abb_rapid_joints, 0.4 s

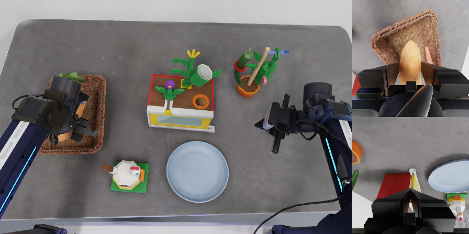R joints -9 87 71 -59 -33 -79, 324 -258 152, 27 51 -82, -94 31 -12, 0. L joints -12 81 74 -64 -16 9, 308 284 166, 32 21 -92, 27 91 30, 39. Camera 11 10 865, 43 -3 -90, 0 -100 4
T_ROB_R: MoveAbsJ [-9.5,87.1,71.5,-59.4,-33.4,-79.2], vmax, fine, tool0;
T_ROB_R: g_MoveTo 0.0;
T_ROB_L: MoveAbsJ [-11.9,81.2,74.1,-64.1,-16.3,9.3], vmax, fine, tool0;
T_ROB_L: g_MoveTo 38.6;

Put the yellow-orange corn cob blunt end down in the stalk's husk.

T_ROB_R: MoveAbsJ [-25.0,72.8,71.6,-69.8,-22.1,-78.8], vmax, fine, tool0;
T_ROB_L: MoveAbsJ [-36.9,76.8,80.8,-69.6,-29.5,-42.3], vmax, fine, tool0;
T_ROB_L: g_MoveTo 0.0;
